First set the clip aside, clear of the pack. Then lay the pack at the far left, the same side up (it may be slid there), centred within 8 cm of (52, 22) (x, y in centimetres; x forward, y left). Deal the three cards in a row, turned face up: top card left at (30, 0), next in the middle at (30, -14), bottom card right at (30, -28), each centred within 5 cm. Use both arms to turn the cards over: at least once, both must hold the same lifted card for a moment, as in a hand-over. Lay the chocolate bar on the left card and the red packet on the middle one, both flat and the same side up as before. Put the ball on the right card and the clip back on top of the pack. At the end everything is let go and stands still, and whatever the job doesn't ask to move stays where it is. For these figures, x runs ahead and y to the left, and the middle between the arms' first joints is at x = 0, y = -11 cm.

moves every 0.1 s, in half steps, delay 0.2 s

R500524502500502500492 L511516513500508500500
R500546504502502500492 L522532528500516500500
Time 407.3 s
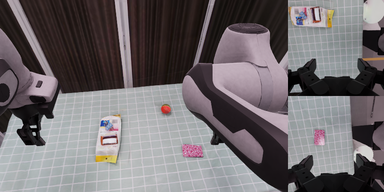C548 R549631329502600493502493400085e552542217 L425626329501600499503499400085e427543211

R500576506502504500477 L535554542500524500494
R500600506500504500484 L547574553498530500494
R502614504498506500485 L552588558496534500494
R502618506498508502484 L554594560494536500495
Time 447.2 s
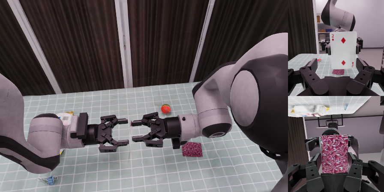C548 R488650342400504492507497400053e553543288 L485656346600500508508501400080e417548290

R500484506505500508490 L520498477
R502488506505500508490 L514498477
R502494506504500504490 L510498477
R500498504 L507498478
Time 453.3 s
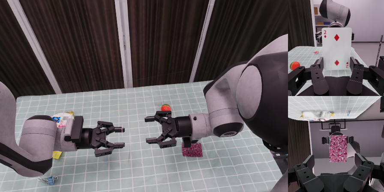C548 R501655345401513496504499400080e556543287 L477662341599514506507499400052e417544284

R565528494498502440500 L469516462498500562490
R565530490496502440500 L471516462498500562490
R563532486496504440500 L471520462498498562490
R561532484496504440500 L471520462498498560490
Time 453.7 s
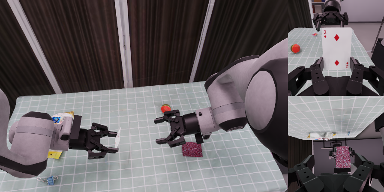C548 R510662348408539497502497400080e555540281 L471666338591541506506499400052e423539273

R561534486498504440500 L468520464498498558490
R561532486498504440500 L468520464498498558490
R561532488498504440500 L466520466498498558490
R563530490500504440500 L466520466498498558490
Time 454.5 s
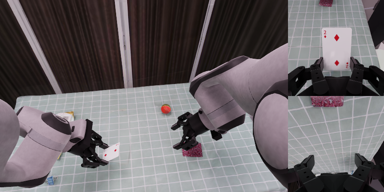C548 R529677348441581497497494400080e552537273 L461676330555584501506498400052e433535254

R564526500504506442500 L464520469502498556490
R564526502504506442500 L464520471502498556490
R564528504506506444500 L466522476502496556490
R562532508506506444500 L465522480504496554490
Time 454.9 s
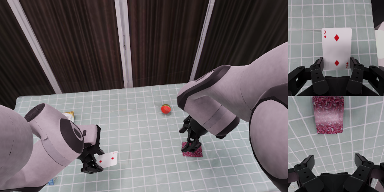C548 R539683348466594496494494400080e551537273 L456681325529596498505496400052e437535250

R551536511508506448500 L465530484505496544490
R541542513507506454500 L465536488506496534490
R525544514508506470500 L472546492507496520490
R513544515507504484500 L482552497505496508490
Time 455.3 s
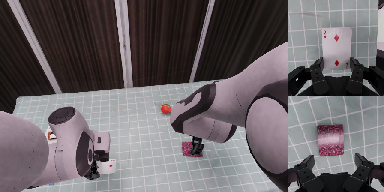C548 R548688347493600496491496400080e551538276 L451685322504600498505497400052e440535251

R505538514508502495500 L496556500
R503530518508502497500 L506552500500496494490
R499520520508502497500 L514546501501494492490
R498510524508502497500 L518538503501494492490
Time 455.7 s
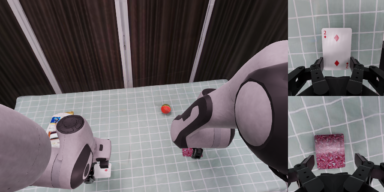C548 R550696346499600496490495401080e551541282 L447692321496600500505500400052e438536258

R496502526510500497500 L520532503501494490490
R494500528510500497500 L518528507501494490490
R494496528510500497500 L515524511501494490490
R494494526508502497500 L517524513501494492490
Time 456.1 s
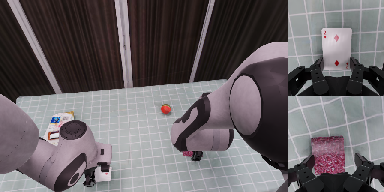C548 R551698346499600496490495401080e551542286 L447696320496600499504500400052e431537268

R494492526508502497500 L521518511501494492490
R494492528510502499500 L525512512501496492490
R494490526510502499500 L525508512500496494490
R494490526508502499500 L521504511502496494490
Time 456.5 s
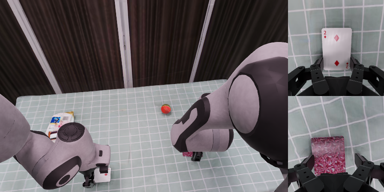C548 R551699346499600496490495401080e551542286 L446699320498600499506499400052e426539273

R494492526508502499500 L517502511502496496490
R494492526508502499500 L517502511502496496490
R494492526508502499500 L517502511502496496490
R494490526508502499500 L515502511502496494490
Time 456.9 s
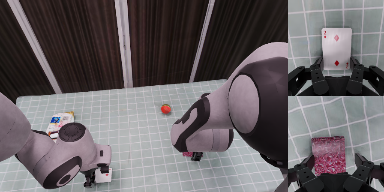C548 R551699346499600496490496401080e551542286 L447699320498600499506499400052e426539274

R494490526508502499500 L515502513502496494490
R495492522508502499500 L515502513502496494490
R493494518506502498500 L515502511502496496490
R493494516506500498500 L515502511
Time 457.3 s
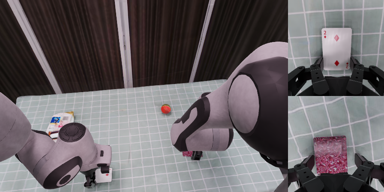C548 R551698347499600497490497401080e551542286 L447699320498600499506499400052e426539274

R493494516506500498500 L515502511
R493494516506500498500 L515502511
R493494516506500498500 L515502511
R493494516506500498500 L513504511
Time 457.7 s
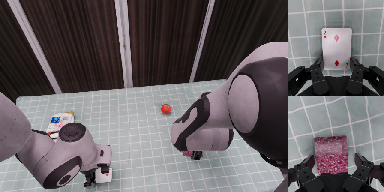C548 R551698347499600497489497401080e551542286 L447699320498600499506499400052e426539274

R493494516506500498500 L513504509
R495496512 L511504509
R495496508 L514504507
R498498504 L514504507
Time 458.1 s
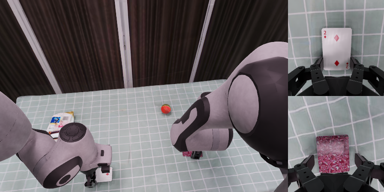C548 R550698348500600499490499401080e551542286 L447699320498600500506500400052e426539274

L514504507
L514504507
L514504507
L514504507
L512504507
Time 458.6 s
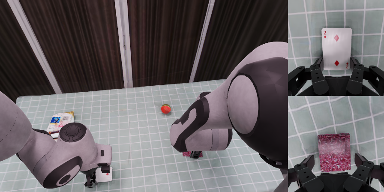C548 R550698349500600499490499401080e551542286 L448699320498600500507500400052e426539274

L508502505
L504502502
hold
hold
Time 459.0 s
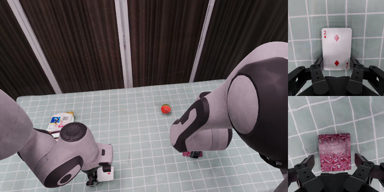C548 R550698349500600499489499401080e551542286 L449699321499600500507500400052e425539275

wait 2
R502502500
R502504502
R502508504
R500510504
R500514506
R500514506
R500512504
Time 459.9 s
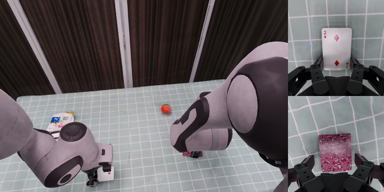C548 R550698349500600500489500401080e551543287 L449699321500600500507500400052e425540276

R500508504
R500506502
R500504502
hold
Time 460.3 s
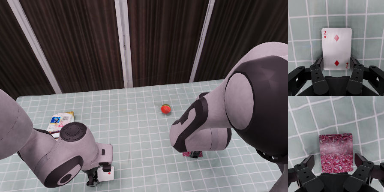C548 R550699350500600500489500401080e551543288 L449699321500600500507500400052e425540276

hold
hold
hold
hold
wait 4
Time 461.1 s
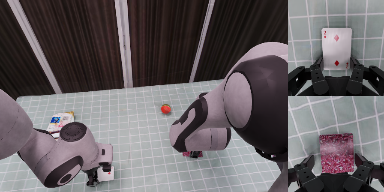C548 R550700350500600499489499401080e551544289 L449699321500600500507500400052e425540276

hold
R500498500500500500465 L500498502500500500526
R500498500500500500465 L500498502500500500526
R500498500500500500466 L500498502500500500526
R500498498500500500482 L500498500500500500517
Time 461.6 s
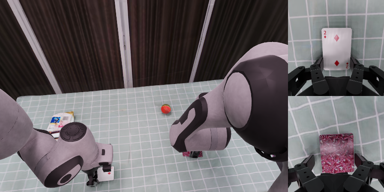C548 R550700350500600499489499401064e551544289 L449699321500600500507500400061e425540276

R500500498500500500493 L500500500500500500505
R500500498500500500493
R500500498500500500493
hold
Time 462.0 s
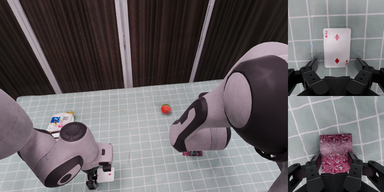C548 R550700350500600500489500401052e551544289 L449699321500600500507500400078e426539275

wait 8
R498474498 L500474500
R498450498 L502450500
R484418495500500506490 L506426506501504492500e612472351
R472388492499500512490 L498404506503504486500e617470317
R455384487500498528490 L492402503506506474500e601472318
R443392482501494542490 L500400504507506460500e578476331
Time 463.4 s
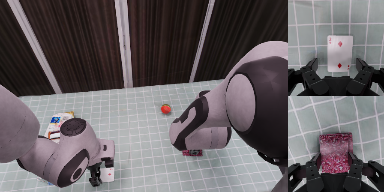C548 R549695351499600500489500401052e551542284 L452696324504600498510498400078e429538271

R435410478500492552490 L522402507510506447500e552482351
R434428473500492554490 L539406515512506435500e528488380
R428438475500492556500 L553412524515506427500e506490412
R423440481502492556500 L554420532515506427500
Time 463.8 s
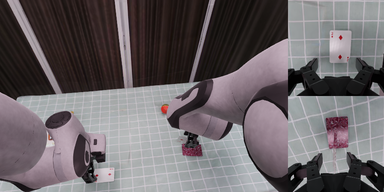C548 R541683350478598499490497401043e550537273 L450689324516599498510496401078e436536259

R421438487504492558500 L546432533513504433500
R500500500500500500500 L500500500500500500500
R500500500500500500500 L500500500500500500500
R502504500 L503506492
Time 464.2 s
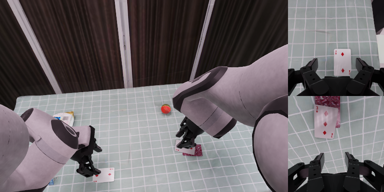C548 R533679347460591497493494400042e551536269 L455680328545589503509499400078e436535252

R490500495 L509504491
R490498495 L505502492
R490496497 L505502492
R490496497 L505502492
